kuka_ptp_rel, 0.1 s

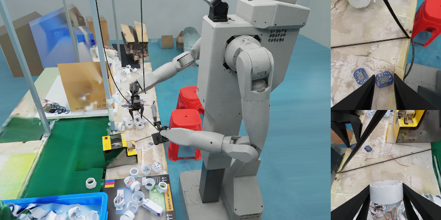R joints -13 -50 35 85 -9 6 66, 484 -233 103, -3 74 -67, 99 9 5, 52. L joints -10 10 -30 -98 -36 28 54, 362 -87 28, 15 -62 -77, -97 -23 0, 32. Torso joints -205. Base. Camera 460 1025 1024, -11 -82 -56, -99 13 0

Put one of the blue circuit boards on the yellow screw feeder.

R: PTP_REL {A1 2.28, A2 -2.09, A3 -0.96, A4 2.71, A5 -1.03, A6 -0.92, A7 -1.08}
R: GRIP(44.8)
L: PTP_REL {A1 0.06, A2 0.42, A3 0.19, A4 -1.35, A5 0.00, A6 0.48, A7 0.87}
L: GRIP(24.2)
